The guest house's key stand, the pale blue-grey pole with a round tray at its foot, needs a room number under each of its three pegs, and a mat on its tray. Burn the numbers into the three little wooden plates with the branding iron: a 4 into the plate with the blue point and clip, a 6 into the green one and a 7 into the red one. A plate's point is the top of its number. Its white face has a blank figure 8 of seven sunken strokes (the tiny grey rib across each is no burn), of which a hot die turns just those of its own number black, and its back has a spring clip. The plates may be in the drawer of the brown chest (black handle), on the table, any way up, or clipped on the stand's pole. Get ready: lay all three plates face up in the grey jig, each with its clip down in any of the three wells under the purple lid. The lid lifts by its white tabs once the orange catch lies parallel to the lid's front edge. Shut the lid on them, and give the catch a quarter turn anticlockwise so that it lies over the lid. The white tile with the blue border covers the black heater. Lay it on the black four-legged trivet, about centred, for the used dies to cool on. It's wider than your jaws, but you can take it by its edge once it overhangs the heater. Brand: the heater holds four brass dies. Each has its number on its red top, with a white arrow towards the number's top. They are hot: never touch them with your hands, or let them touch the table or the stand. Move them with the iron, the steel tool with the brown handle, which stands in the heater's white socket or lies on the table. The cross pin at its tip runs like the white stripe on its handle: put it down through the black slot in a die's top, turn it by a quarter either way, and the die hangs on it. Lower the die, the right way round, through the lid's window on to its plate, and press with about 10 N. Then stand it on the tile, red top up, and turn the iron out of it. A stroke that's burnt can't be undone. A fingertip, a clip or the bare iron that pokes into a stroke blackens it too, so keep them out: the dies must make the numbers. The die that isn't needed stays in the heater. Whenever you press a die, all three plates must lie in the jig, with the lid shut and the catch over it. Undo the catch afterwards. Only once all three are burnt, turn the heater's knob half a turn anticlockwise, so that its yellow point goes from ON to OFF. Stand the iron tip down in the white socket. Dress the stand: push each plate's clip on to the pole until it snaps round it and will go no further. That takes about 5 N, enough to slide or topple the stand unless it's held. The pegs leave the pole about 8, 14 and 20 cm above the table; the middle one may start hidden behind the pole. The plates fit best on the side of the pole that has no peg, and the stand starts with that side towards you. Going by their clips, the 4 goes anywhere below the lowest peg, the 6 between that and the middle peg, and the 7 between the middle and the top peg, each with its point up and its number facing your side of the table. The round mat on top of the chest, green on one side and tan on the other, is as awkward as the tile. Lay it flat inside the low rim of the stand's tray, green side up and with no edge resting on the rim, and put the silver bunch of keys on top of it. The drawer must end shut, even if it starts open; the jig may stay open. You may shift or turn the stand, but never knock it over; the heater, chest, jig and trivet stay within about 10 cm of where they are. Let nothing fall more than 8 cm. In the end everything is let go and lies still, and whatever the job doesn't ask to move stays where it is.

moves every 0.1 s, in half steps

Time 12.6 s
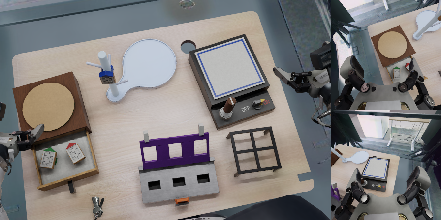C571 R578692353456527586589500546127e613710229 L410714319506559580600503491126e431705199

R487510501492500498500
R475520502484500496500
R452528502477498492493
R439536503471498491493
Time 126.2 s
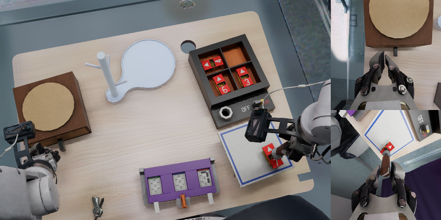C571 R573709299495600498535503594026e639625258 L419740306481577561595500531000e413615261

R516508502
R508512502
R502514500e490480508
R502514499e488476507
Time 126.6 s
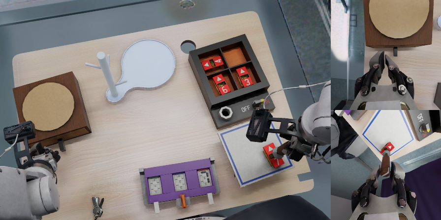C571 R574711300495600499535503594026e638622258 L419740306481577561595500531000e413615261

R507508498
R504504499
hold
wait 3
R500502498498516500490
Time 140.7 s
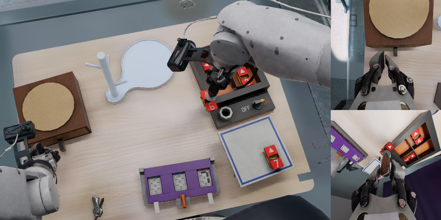C571 R532710338495600499542503591026e578603289 L419740306481577561595500531000e413615261

R473498460500500500490
R468498448500504500490
R457498435500504500490
R473498460e499494496
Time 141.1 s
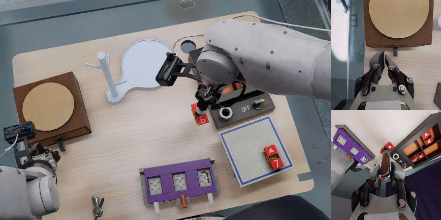C571 R525709328495600500544503590026e576600287 L419740306481577561595500531000e413615261

R475498461500502500490e501496496
R468500448500504500490
R457500433498504500490
R474498458
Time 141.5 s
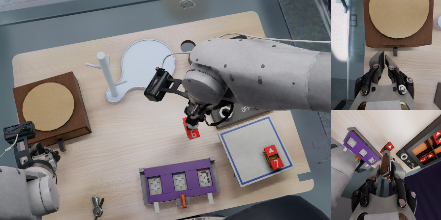C571 R519709318495600499548503588026e575598285 L419740306481577561595500531000e413615261

R475498461
R467500450502504499490
R457500435500504500490e486498497
R474500458e497502503
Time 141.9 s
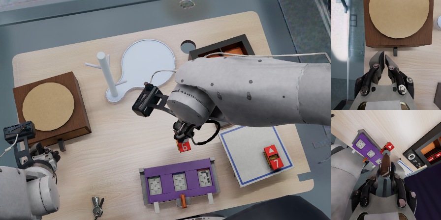C571 R513709310496600500550502586026e572597284 L419740306481577561595500531000e413615261

R474500458500502500490
R468500448500504498490
R459500434500502500490
R475500461
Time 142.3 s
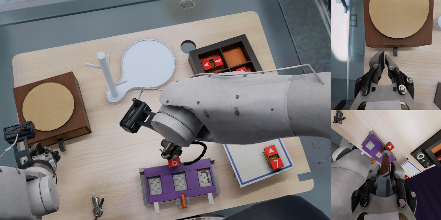C571 R506709299495600500553503585026e568596283 L419740306481577561595500531000e413615261

R475500461500502500490e489504503
R467500450e483506504
R461500436498502500490
R474502456
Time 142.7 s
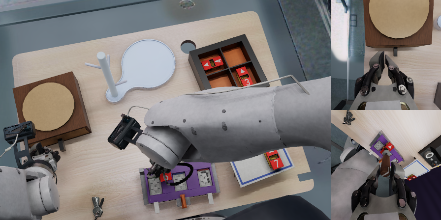C571 R500708290496600500555503583026e565597283 L419740306481577561595500531000e413615261

R477504467500502500490
R479508468
R481508468
R486508474
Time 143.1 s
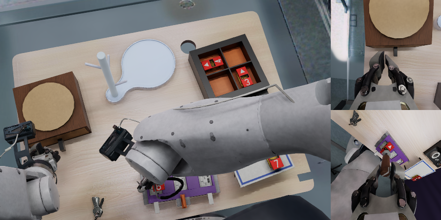C571 R496709285495600500556503583026e561597282 L419740306481577561595500531000e413615261

R488506481500502500490
R493504488
R499508496
R500514498
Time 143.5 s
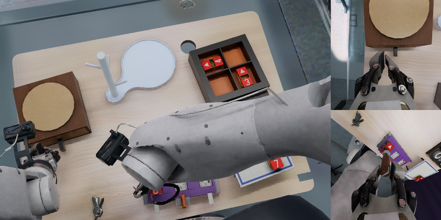C571 R494710282495600500557503582026e560598282 L419740306481577561595500531000e413615261

R500518498e497516514
R502520499e496516516
R501518496
R500510498
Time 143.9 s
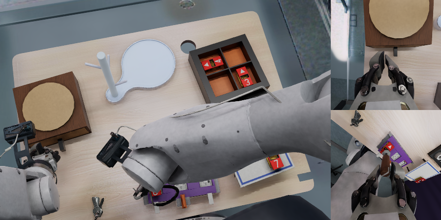C571 R494713282495600500557503582026e559600285 L419740306481577561595500531000e413615261

R502504499
R504502501
R504502501
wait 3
R500504502499502496490
R498504501499506496490
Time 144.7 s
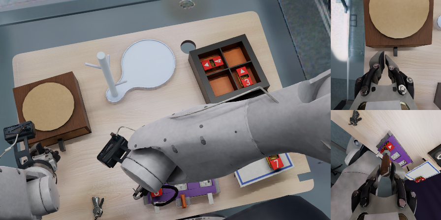C571 R495714282497600500558502581026e558601285 L419740306481577561595500531000e413615261

R498508500
R500510500
R500512500
R500512498
